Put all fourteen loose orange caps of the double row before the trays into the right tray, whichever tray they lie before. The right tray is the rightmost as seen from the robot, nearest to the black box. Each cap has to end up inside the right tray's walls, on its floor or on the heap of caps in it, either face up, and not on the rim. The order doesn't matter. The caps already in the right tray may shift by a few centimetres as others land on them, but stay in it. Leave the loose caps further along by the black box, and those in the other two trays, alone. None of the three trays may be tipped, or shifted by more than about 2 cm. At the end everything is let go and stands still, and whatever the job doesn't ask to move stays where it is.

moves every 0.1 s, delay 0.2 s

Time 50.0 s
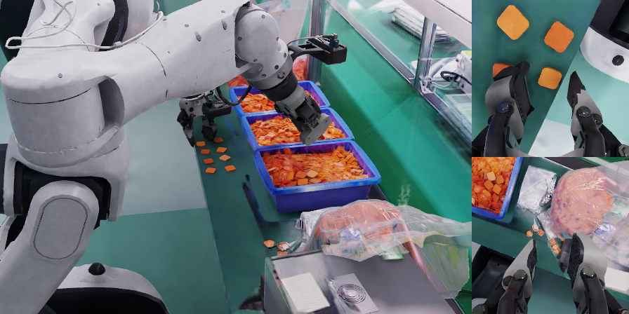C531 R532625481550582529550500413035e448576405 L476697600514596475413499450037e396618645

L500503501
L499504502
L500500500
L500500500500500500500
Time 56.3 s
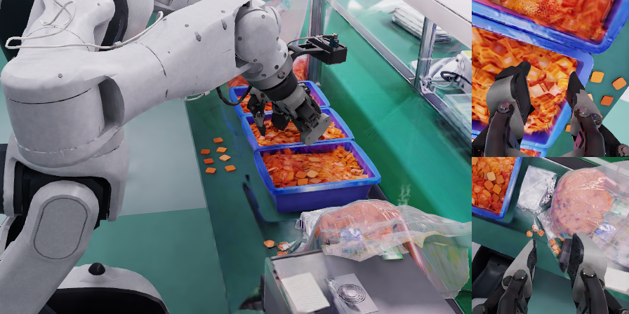C531 R532625481550582529550500413035e448576405 L519674573515596475413500450036e453609644

L471501519
L470502519
L471502520
L473504521
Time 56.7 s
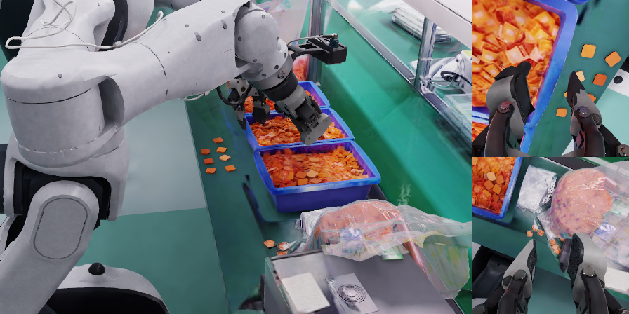C531 R532625481550582529550500413035e448576405 L508674581515596475413500451036e443604653

L474506521501500501500
L476510522
L478514522
L481520523
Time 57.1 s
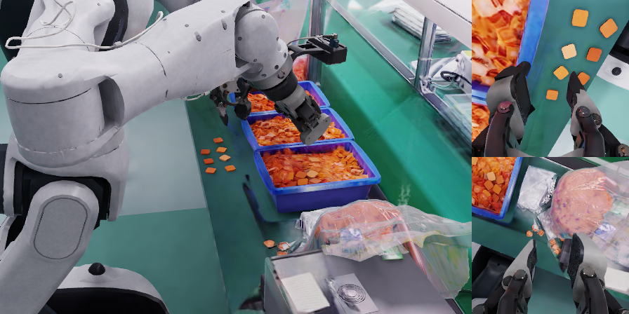C531 R532625481550582529550500413035e448576405 L498675589515596475413500450036e434599659

L484523522
L491515514
L493515511
L495516511
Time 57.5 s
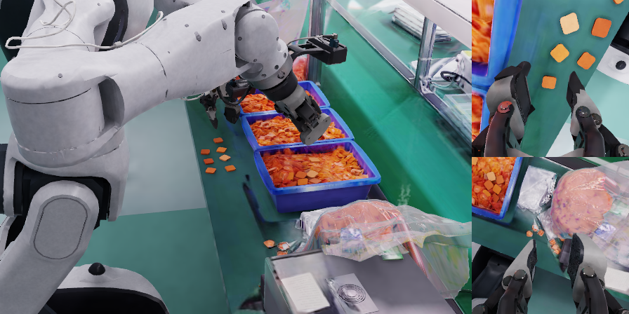C531 R532625481550582529550500413035e448576405 L491683598515596475413500450036e426594662

L493518513
L496511507
L497509504
L498510504
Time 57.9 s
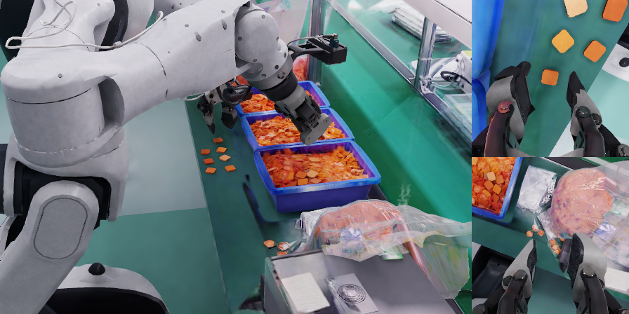C531 R532625481550582529550500413035e448576405 L489689602515596475413500450036e424594663

L497510504
L497508502
L498507501
L498507501
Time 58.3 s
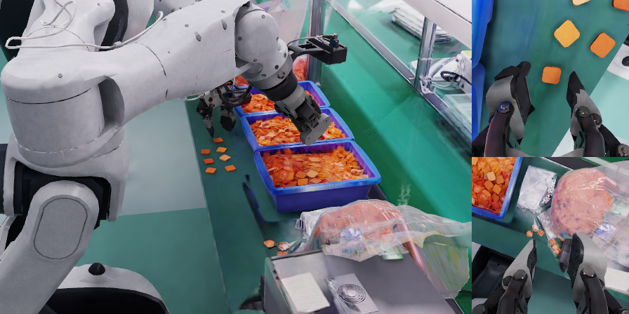C531 R532625481550582529550500413035e448576405 L489692605515596476413501450036e424594663

L498507501
L498507500
L499505499
L499502498
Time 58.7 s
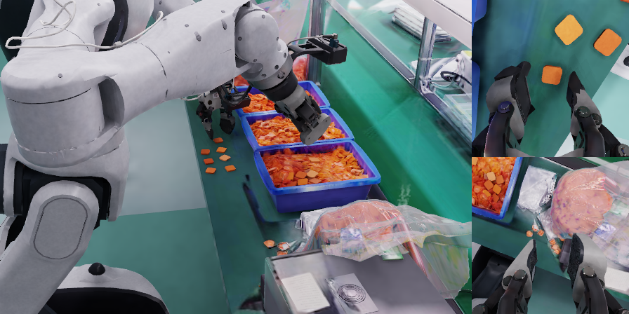C531 R532625481550582529550500413035e448576405 L488695606515596476413501450036e424595662

hold
hold
L499504499
L499508499
L499507499500500500463
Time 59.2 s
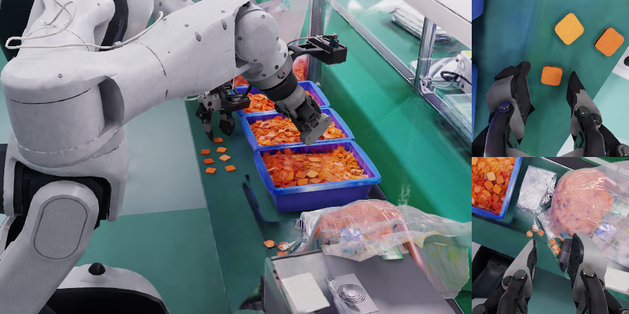C531 R532625481550582529550500413035e448576405 L488696606514596476413500450036e424596662

L499503499500500500463
L499501499499500500477
L499501499500500500481
L499494500500500501481
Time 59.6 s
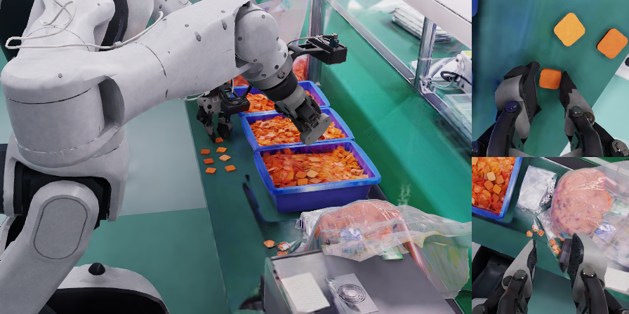C531 R532625481550582529550500413035e448576405 L488697605515596475413500450019e424596662

L499488500500500501481
L506473490
L511463479
L518461464498501497490
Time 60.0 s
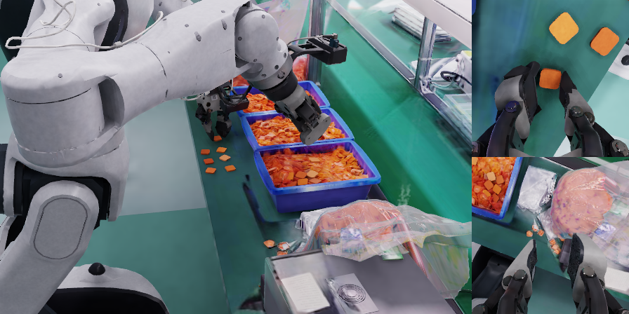C531 R532625481550582529550500413035e448576405 L487694605513596476413499450019e424596662

L521464455498501497490
L521465451
L521465451
L514478470e517515488
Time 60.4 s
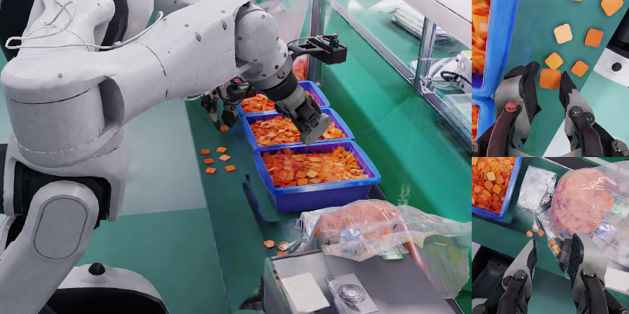C531 R532625481550582529550500413035e448576405 L492680591514596475413499450019e429597660

L507491488e504508495
hold
hold
hold
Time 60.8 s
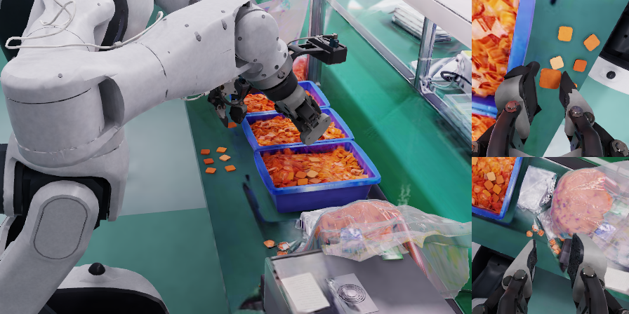C531 R532625481550582529550500413035e448576405 L497673581515595474413500451019e436603656

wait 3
L503500487500498500490
L506500474500497500490
L508500466499498500490
L509500466499497500490
L512500467500497500490
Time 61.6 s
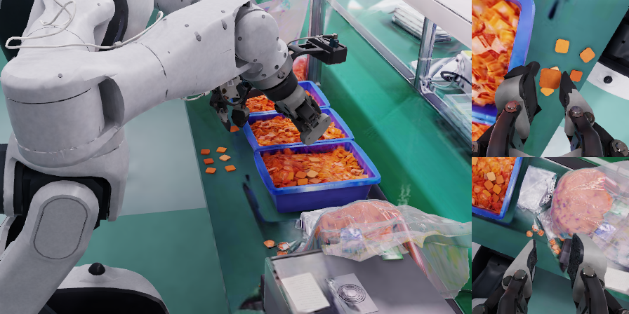C531 R532625481550582529550500413035e448576405 L498673575516595475415500448019e440607652

L514500468500497500490
L520500472499497500490e528504479
L523500475500497500490e529499480
L529500482501497499490
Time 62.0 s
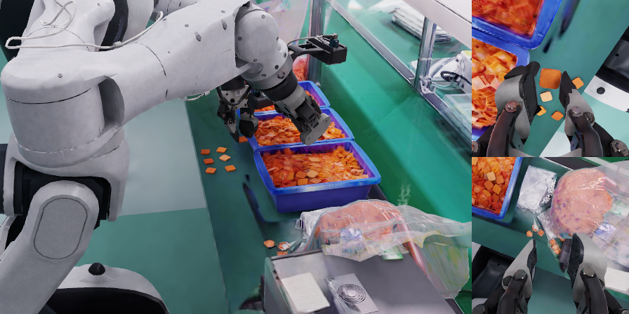C531 R532625481550582529550500413035e448576405 L504674562517595475418500443019e449613643

L530500484500497500490
L532500489500496500490
L534499492500496500490
L535499493500496500490e522489484
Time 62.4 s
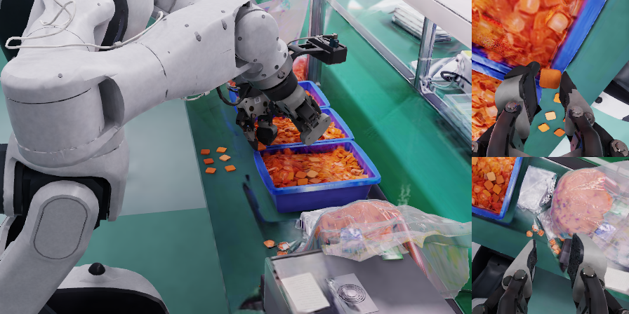C531 R532625481550582529550500413035e448576405 L515674554518596476420500440019e459613635

L535499494500496499490e523487484
L536499495501497499490
L534501494500497500490
L534503493500496500490
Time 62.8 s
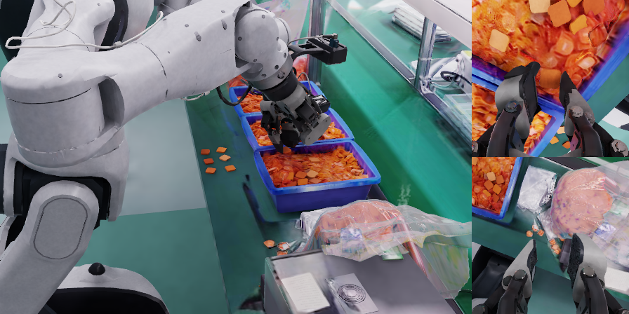C531 R532625481550582529550500413035e448576405 L529674551519595477424500435019e467610627

L534506494500496500490
L529510495500496500490
L524514496500496500490
L512509498500498500518
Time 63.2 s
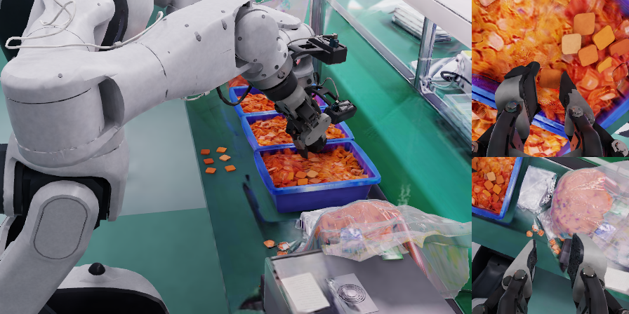C531 R532625481550582529550500413035e448576405 L542677548520596478427500432019e473609618

L504502500500499500518
L495489504500497500515
L489479508500494500500
L480484513500493499500
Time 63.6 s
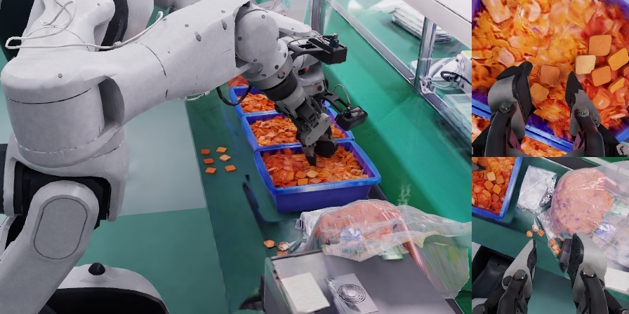C531 R532625481550582529550500413035e448576405 L546679548520596479429499429034e474609614

L473494516500494499500
L469500517500494500500e485499530
L470501518500493500500e485496529
L470501519501494500500
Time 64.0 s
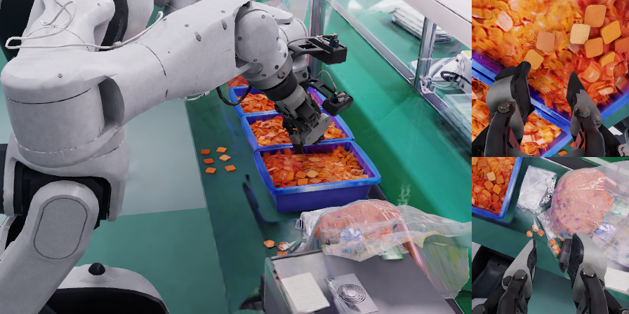C531 R532625481550582529550500413035e448576405 L537674553523595481437500422036e470609624

L469501518500494501500
L468501518500494501500
L469501518500494500500
L469501518500494500500
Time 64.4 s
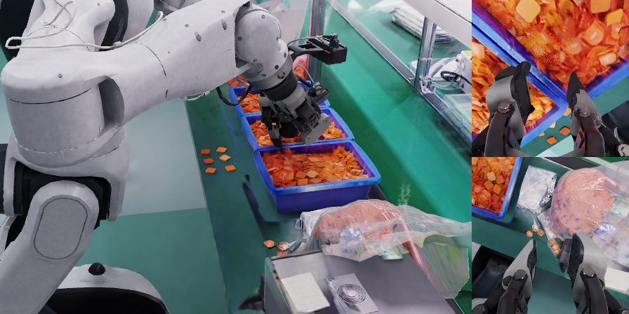C531 R532625481550582529550500413035e448576405 L525674560525596484445500416036e463609634

L469501518500494500500e482493522
L470500518500493500500e482491521
L469501518501494501500
L469502518501494501500
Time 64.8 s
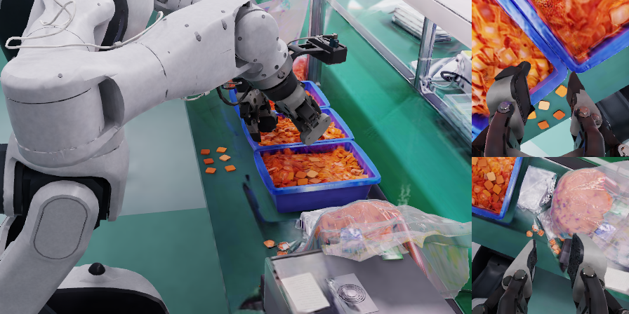C531 R532625481550582529550500413035e448576405 L513674568526595486454500411036e454608643

L469504518500493500500
L469506518500493500500
L468509518500494501500
L470513518500494501500
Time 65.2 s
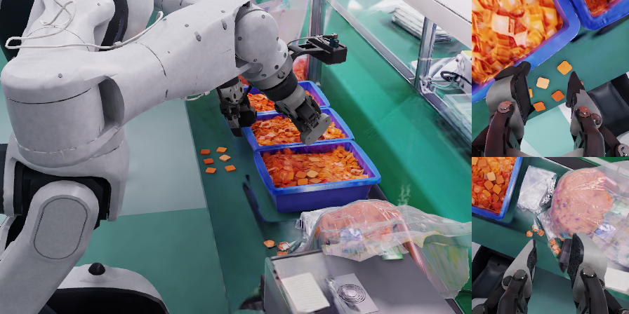C531 R532625481550582529550500413035e448576405 L502675575528595489463500407036e446606651

L472516519500493501500
L474520517501493501500
L475522516501493501500e471506504
L484514509500496501500e479507501
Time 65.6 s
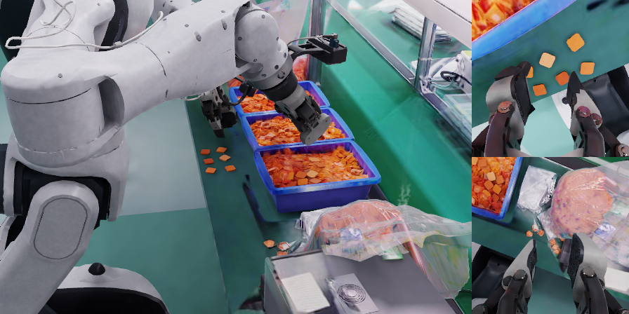C531 R532625481550582529550500413035e448576405 L491680582529595492473500404036e435605656

L487514508499496501500
L490514509500496500500
L485517511501496502500
L491510507
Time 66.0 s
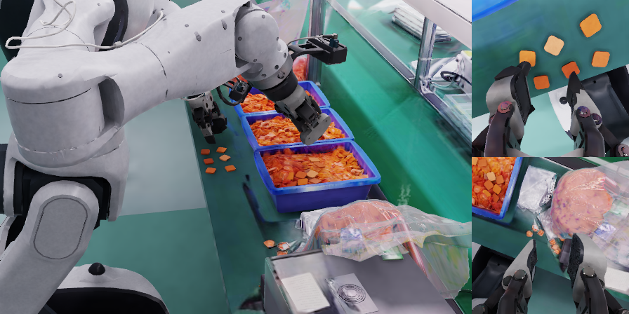C531 R532625481550582529550500413035e448576405 L485686586529595493479500402036e427606656

L493509505e488505498
L496510504e488506497
L495510503
L496508502
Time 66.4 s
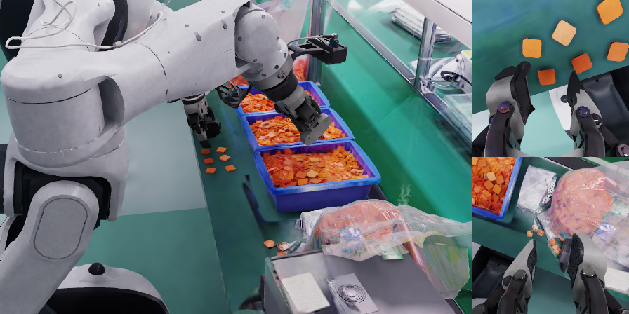C531 R532625481550582529550500413035e448576405 L482691589528596495481500402036e424607657

L497507502
L497507502
L497506502
L497506502e490505498
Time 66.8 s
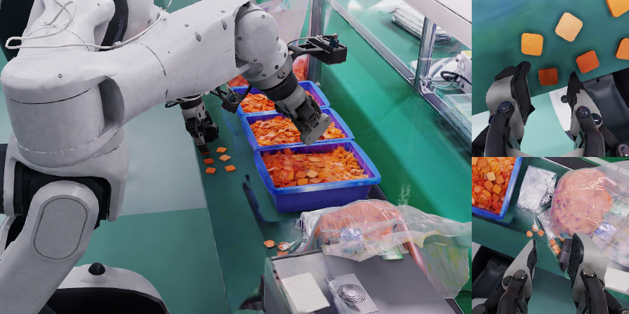C531 R532625481550582529550500413035e448576405 L481694590528596495482500402036e421608656

L497504501e491504498
L498502500
hold
hold
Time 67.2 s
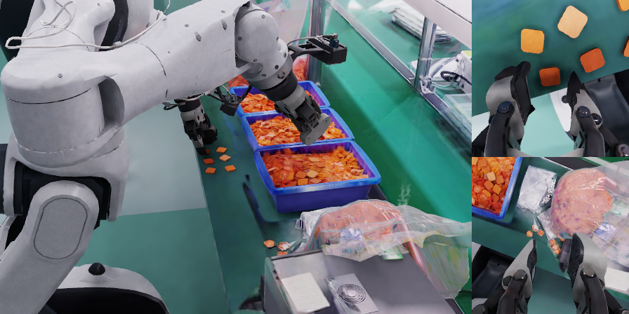C531 R532625481550582529550500413035e448576405 L480696591528596495481500402036e419609655

hold
L501504501
L501507501
L499506501500499500463
L499503500500500500463
L498501499500500500477
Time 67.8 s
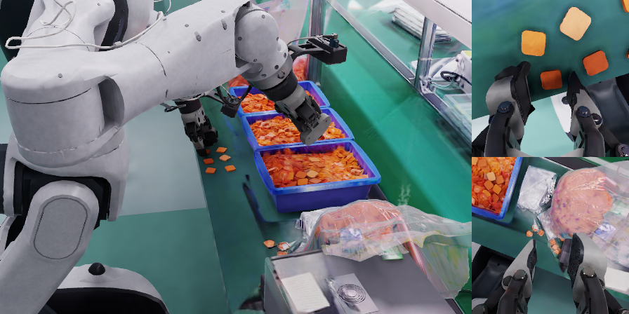C531 R532625481550582529550500413035e448576405 L480697591528596495482500402029e419610655

L498501499500500500480e494504498
L498495499500500501480e493502499
L498488499499500501480
L509474492499505499490
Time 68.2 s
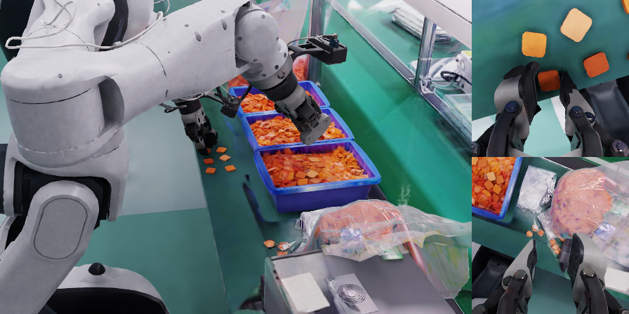C531 R532625481550582529550500413035e448576405 L480697591528596496482501402020e418611655

L516465486500510499490
L531461475500511498490
L537464468500510498490
L540465464499510497490e540516480
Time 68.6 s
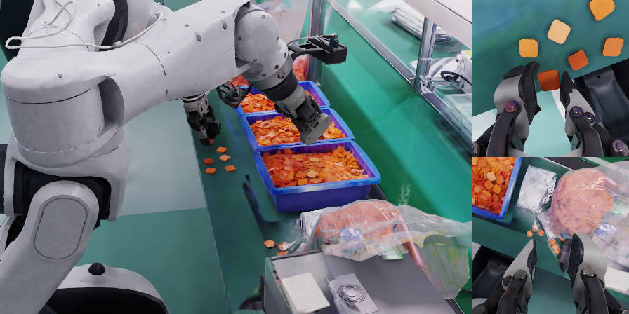C531 R532625481550582529550500413035e448576405 L484687587527596493474500404020e422610654

L539467465499510498490e542511479
L525479479499505498490
L511491494
hold
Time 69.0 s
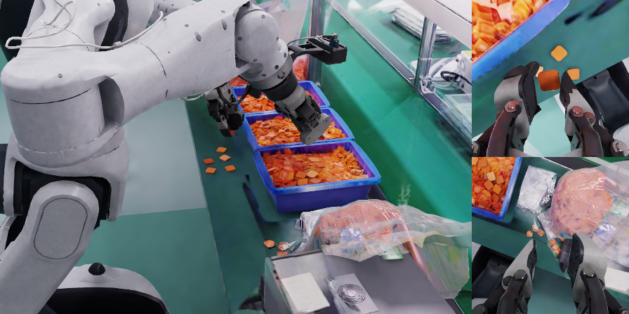C531 R532625481550582529550500413035e448576405 L497674573527595488461500408020e437615648

hold
L503501489
L506502477
L512500470
L515500472e530502480
